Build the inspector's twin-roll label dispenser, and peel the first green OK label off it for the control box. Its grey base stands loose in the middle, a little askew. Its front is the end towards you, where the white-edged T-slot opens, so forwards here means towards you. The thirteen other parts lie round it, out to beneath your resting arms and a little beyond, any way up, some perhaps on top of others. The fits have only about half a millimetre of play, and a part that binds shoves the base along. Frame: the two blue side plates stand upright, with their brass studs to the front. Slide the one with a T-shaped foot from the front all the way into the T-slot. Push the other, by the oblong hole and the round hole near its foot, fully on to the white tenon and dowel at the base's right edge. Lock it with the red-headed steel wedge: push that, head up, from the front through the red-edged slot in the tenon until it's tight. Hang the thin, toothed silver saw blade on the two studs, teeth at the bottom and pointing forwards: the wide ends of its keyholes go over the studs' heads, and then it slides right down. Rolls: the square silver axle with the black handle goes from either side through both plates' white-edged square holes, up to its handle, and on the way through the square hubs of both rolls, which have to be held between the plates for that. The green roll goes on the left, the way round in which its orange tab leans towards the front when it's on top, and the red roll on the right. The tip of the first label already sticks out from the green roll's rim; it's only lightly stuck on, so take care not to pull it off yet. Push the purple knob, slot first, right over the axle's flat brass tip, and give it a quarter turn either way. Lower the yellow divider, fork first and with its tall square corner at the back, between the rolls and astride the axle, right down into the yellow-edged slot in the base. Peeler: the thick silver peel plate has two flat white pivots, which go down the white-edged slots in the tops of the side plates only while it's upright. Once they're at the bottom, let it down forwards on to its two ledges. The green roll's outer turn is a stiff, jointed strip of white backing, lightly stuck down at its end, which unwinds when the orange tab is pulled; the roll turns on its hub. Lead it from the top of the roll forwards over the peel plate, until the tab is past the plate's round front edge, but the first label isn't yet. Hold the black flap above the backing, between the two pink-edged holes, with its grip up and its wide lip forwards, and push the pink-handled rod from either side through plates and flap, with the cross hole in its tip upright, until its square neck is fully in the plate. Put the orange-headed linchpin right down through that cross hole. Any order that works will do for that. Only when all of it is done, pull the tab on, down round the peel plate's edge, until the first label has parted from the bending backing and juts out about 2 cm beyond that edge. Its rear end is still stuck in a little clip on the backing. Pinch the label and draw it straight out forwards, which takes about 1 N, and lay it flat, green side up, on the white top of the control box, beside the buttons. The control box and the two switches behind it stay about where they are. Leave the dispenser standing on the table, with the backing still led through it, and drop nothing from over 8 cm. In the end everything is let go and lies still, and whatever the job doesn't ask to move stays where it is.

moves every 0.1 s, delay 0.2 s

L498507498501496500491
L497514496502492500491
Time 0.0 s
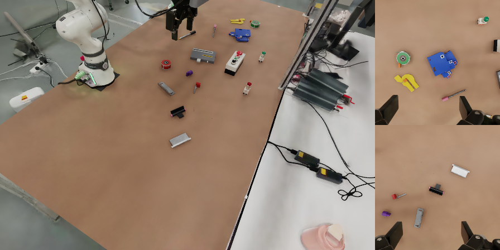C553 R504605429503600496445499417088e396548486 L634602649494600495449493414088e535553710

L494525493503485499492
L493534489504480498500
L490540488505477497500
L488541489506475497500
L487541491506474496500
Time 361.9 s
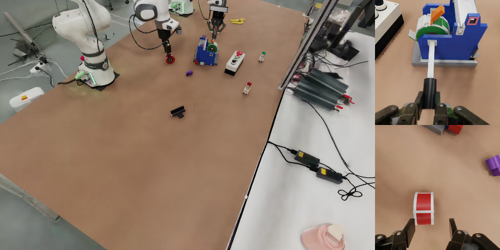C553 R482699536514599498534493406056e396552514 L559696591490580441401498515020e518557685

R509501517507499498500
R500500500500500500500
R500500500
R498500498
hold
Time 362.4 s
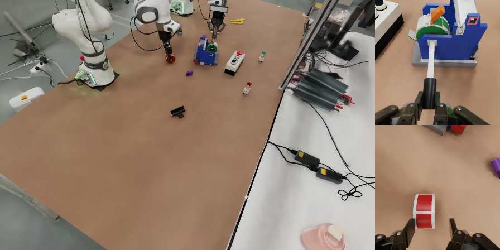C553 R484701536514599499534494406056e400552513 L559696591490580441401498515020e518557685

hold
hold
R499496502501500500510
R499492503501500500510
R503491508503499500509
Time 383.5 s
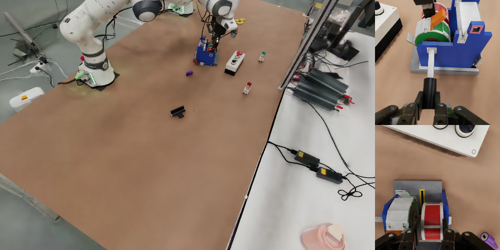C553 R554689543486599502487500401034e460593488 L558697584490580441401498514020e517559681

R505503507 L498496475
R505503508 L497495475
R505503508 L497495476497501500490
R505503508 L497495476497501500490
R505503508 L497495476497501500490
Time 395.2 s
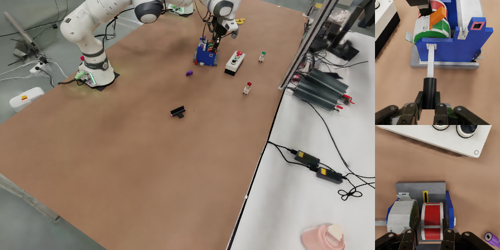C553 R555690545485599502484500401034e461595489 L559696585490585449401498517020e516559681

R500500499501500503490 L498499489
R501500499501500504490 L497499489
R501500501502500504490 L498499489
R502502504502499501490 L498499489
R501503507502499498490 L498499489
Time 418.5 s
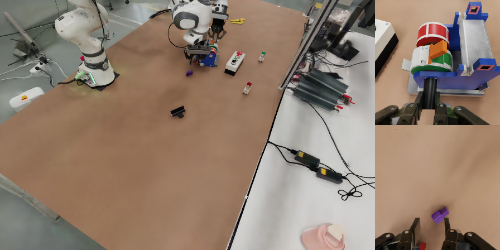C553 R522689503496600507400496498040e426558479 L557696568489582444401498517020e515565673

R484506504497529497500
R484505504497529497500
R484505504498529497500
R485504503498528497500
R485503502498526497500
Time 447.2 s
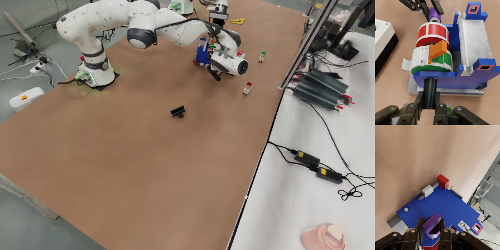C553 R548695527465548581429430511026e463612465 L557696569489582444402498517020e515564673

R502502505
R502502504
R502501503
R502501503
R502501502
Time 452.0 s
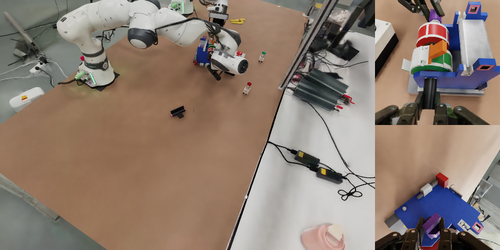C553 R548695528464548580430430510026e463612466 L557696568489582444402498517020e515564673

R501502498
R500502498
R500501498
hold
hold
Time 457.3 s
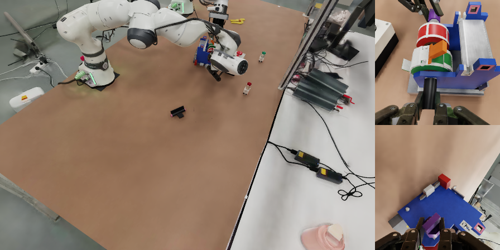C553 R549695527465548581429430511026e463612466 L557696569489582444401498517020e515564673

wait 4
R502498500
R504496501499501500490
R503497502
R503497502
R503497503
R504498503
R504498504
R504497505
R504497505
R504498505
R504498505
R504497504
R504498504
R504498503
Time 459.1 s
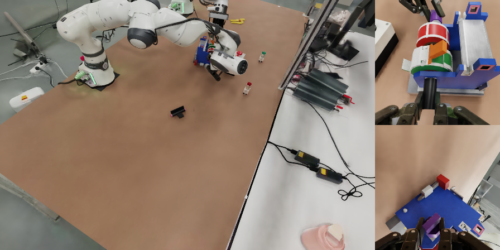C553 R548696528465548580429430511026e463612466 L557696569489582444401498517020e515564673

R503499502
R502499501
hold
hold
hold
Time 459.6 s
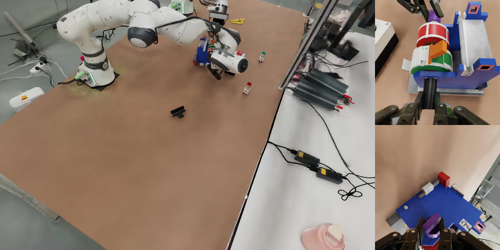C553 R549695529466549580429430512026e463611466 L557696569489582444401498517020e515564673

hold
R500501500
R499501501
R500502501
R500502502
R500502503
R500501503
R500501504
R500501504
R500501503
R500501503
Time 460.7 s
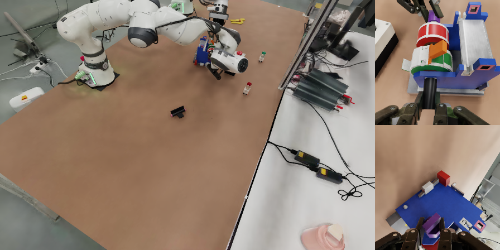C553 R549695529466549580430430512026e463611467 L557696569489582444401498517020e515564673

R499501502
R499501502
R500501502
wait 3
R500500501
R500500503
R501500504
R501500505
R501500505
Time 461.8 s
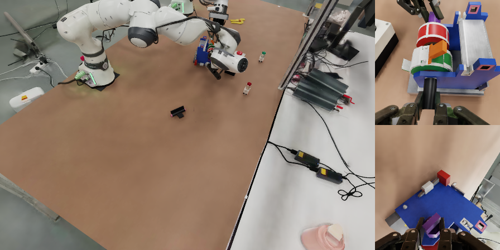C553 R549695530466549580429430512026e463611467 L557696569489582444402498517020e515564673

R501500505
R501500504
R501500504
R501500504
R501500504
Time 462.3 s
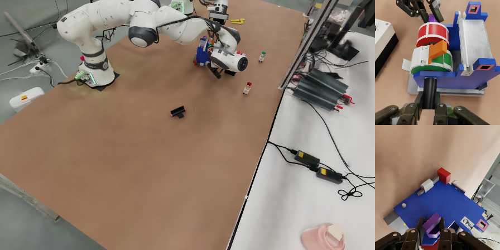C553 R550695532466549580429430512026e463611468 L557696568489582444402498517020e515564673

R501500503
R501500503
R501500503
R501500503
R501500503
R501500503
R501500503
R501500503
R501500503
R501500503
R501500503
R501500503
R501500503
R501501503500500498490
R501501502499500495490
R501501502499500492490
R500501502498499489490
R500501502497499486490
R500501502496500484490
R500501502496500482490
R499501502495500481490
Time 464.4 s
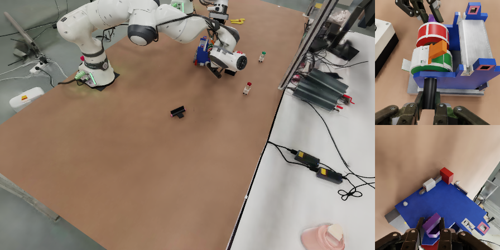C553 R550695532470553580423438513026e462606467 L557696569489582444401498517020e515564673

R499501502495500480490
R498501502495500479490
R498501502495500477490
R498501502495500475490
R498501502494500474490
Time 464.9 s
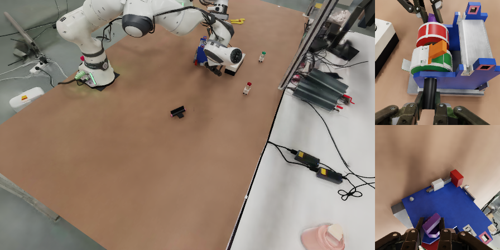C553 R551695532481561577412454514026e458597465 L558696569489582444401498517020e515564673

R498501502494501473490
R498501502494501472490
R498501502494500471490
R497501501494500471490 L498500499
R496501501493499471490 L497500499
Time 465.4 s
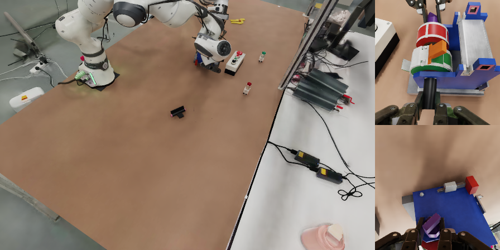C553 R552695532504568573402488517026e451586463 L558696569489582444401498517020e516564673

R496501501493499471490 L497500499
R496501501493499472490 L497500499
R496501501493498473490 L497500499
R496501501493497473490 L497500499
R496501501495497475490 L497500499
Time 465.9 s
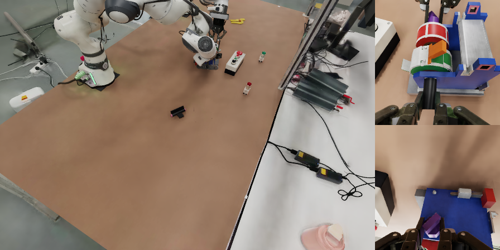C553 R552695532527569567404520518026e446583458 L558696569489582444401498517020e516564673

R496502501496496476490 L497500499
R496502501497496477490 L497500499
R496502501497496478490 L497500499
R496502501498496479490 L497500499
R496502501498495480490 L497500499
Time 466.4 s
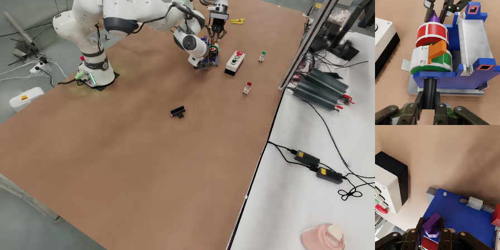C553 R552695532546563562414548515026e445592447 L558696569489582444401498517020e516564673

R496502501498495482490 L497500499
R496502501497495483490 L497500499
R496502501496496484490 L497500499
R496501501496496485490 L497500499
R496501501496496485490 L497500499
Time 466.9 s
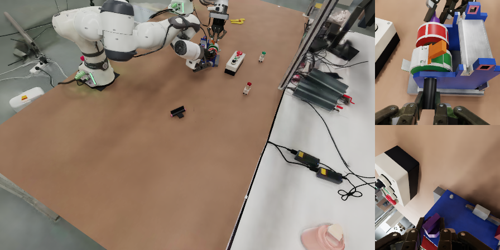C553 R553695532557555561424563514026e444610435 L558696569489582444401498517020e516564673

R496500501496496486490 L497500499
R495500501497496489490 L497500499
R495500501497496491490 L497500499
R495500502497496493490 L497500499
R495500502497496494490 L497500499
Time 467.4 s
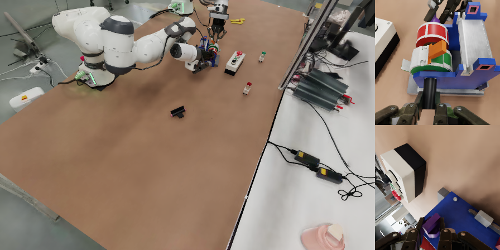C553 R553695532562550561431571513026e442621430 L558696569489582444401499517020e516564673

R495500502497496495490 L497500499
R495500502497496495490 L498500499
R495500502497496495490 L498500499
R495500502497496495490 L498500499
R495500502497496495490 L498500499
R495500502497496495490 L498500499
R495500502497496495490 L498500499
R495500502497496495490 L498500499
R495500502497496495490 L498500499
R497501501497496495490 L498500499500500500514
R499501501497496495490 L498500499500500500512
R499501501497496495490 L499490505500500500512
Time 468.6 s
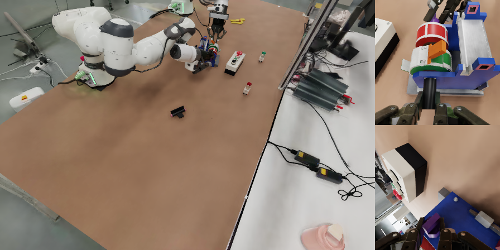C553 R553695532562549561431571513026e442622430 L557696569489582444401498517023e515564673

R499501501497496495490 L502481512500500500506
R499501501497496495490 L509469523501498499500
R499501501497496495490 L508457532502497498500
R499501500498497496490 L508456535501496498500
R498501499499498498490 L503453541504494495500
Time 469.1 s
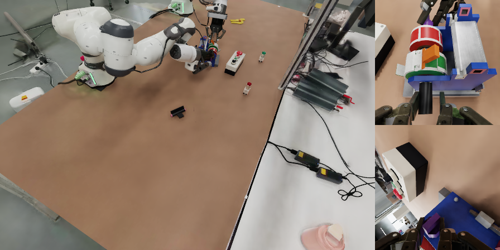C553 R553695532563549561433573511026e442623430 L555693569489584446402500520033e514562676

R498501499e498496499 L499455546506493492500
R498501499 L498460545507492491500
R497501499 L497464542506492492500
R496501498 L498471538504493493500
R496501499 L500474535504493494500
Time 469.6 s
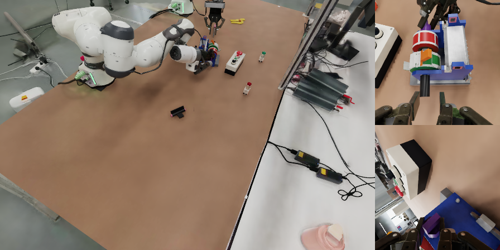C553 R553695532563547562435576509026e442624429 L552679578502589455402511517033e512554690

R496501499 L501478533503493495500
R496501499 L503482528501494497500
R496501499 L502482527501494498500
R496501499 L498480526503494496500
R497501499 L499480524504494495500
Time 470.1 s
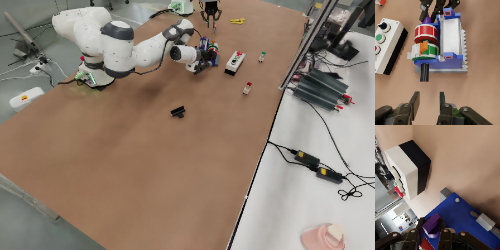C553 R553695532563547562434575510026e442624429 L550673583512591460403519514033e512550700

R497501499 L497473525507492492500
R497501499 L498473518509491488500
R498501499 L498472509511490484500
R498501500 L501478492511490481500
L505487479511490480500
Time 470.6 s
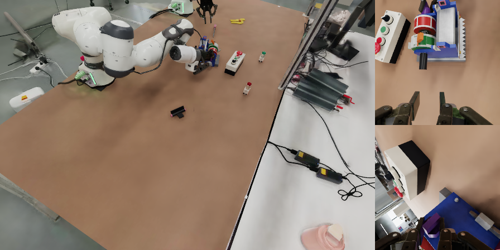C553 R553695532563548562434575510026e442623429 L544668589527592472406532512033e513549706

L510499466510490480500
L514511456510490481500
L518515459508491484500
L519518456508492484500
Re501495502 L519516457508492485500
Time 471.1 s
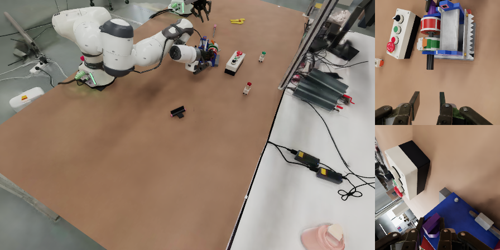C553 R553695532563548562434575509026e442622429 L540666579548587486414550511033e506552695

Re501495502 L518510466506492488500e486529451
L516508468505492490500e490529456
L517506472504493492500
L520503475503493493500
L521502479503493493500
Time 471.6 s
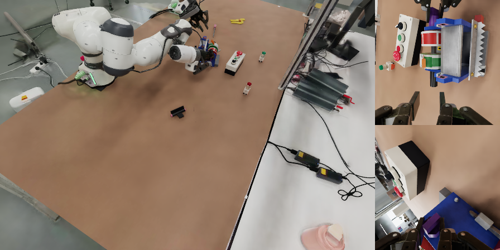C553 R553695532563548561434574509026e442621430 L539672566561579496422561514032e498562676

L520502483502494494500
L518502486502494495500
L518502489502494496500
L518500492501494497500
L518500493501495498500
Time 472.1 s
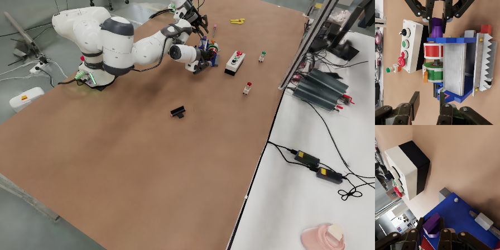C553 R553695532563548561434574509026e442620430 L540673560567574499427567514032e495570668

L517500494501495498500
L517500494502494498500
L517499496502494498500
L517499497501495499500
L516499499501495500500
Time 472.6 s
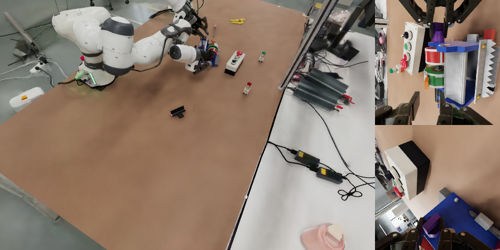C553 R553695532563548561434575509026e442620430 L541674557570571501429569514032e493573665

L517498502501496501500
L517497503501495501500
L517497503501496501500
L514498502500496502500
L509500501
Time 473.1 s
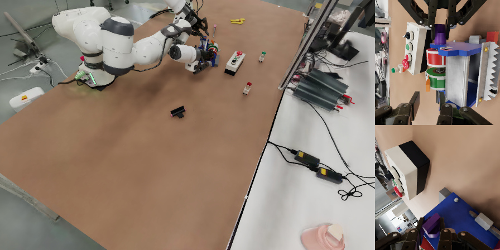C553 R553695532563548561434575509026e442620430 L542674556571571503430570513032e493575663

L504501501
hold
L497501500
L497501500
hold
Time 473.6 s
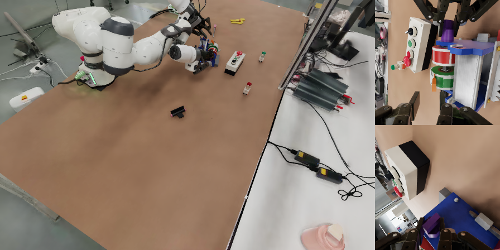C553 R553695532563548561434575509026e442620430 L545674556569572505428569511032e495575663

hold
hold
hold
L505504500499501499487
L509510499498501498487
L513514499497502498487
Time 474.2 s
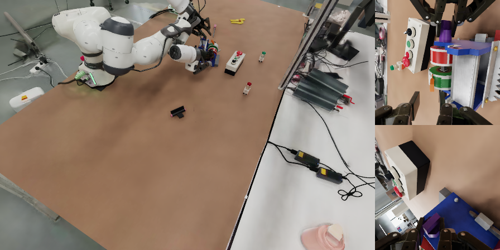C553 R553695532563548561434575509026e442620430 L545674556569572505428569511026e495576662

L515516498496502498500
L514512499496502498500
L513510500496501498500
L512507500496501498500
L511506499496501498500
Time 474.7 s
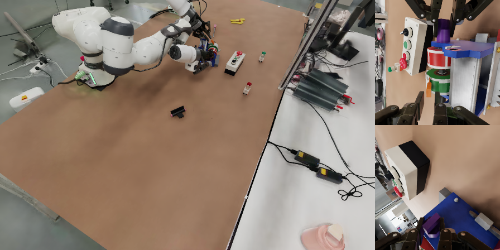C553 R553695532563548561434575509026e442620430 L547679556569572504428569512019e495577661

L512506499496502498500
L513506499496502498500
L512505500496502498500
L512505500496501498500
L511504500496501497500
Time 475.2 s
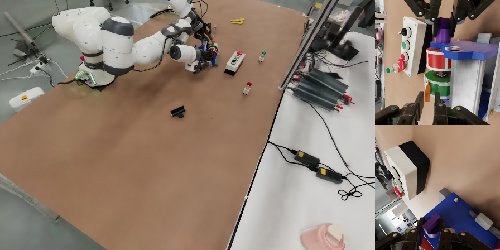C553 R553695532563548561434575509026e442620430 L549681556569572504428569511019e495578661

L509503500496501497500
L508502499497502497500
L507501499497502498500
L506500499497502498500
L506500499497502498500
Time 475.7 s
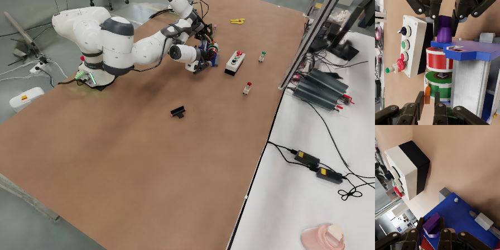C553 R553695532563548561434575509026e442620430 L550682556570572504428569511019e495578660

L507500499497502498500
L505500501497501498500
L504500502
L501499503
L499497502
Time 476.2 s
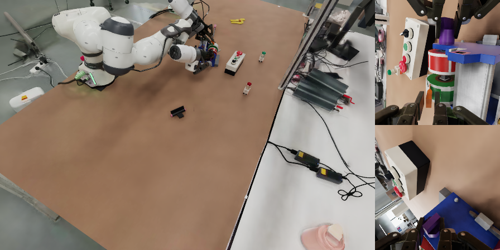C553 R553695532563548561434575509026e442620430 L552683556571570501430571510019e496578660

L499496502
L499496502
L499496502
L499497502
L499499502
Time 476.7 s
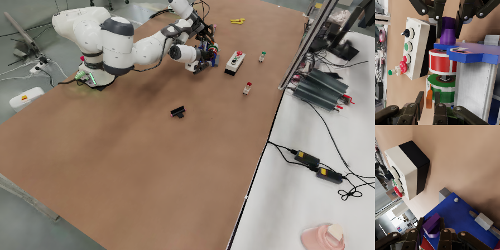C553 R553695532563548561434575509026e442620430 L552683556571570500430571510019e496578660

hold
hold
hold
L498500499
hold
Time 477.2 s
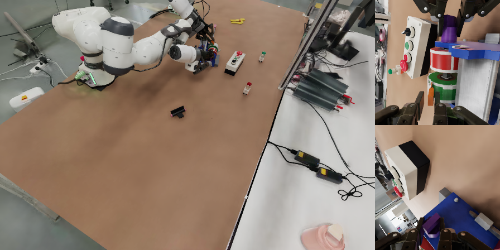C553 R553695532563548561434575509026e442620430 L552682556571570500430571510019e496577661

hold
hold
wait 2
L501500499500500500481
L501500499500500500481
L501500499500500500482
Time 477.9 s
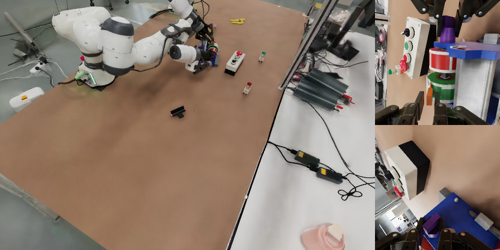C553 R553695532563548561434575509026e442620430 L552682556571570500430571510019e496577661

L501500499500500500493
L501500499500500500493
L501500499500500500493
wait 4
L497499500501500501493
L494499501
L490498501502499502493
L487498502502499503493
L484497503503499503493
L483497505504498504493
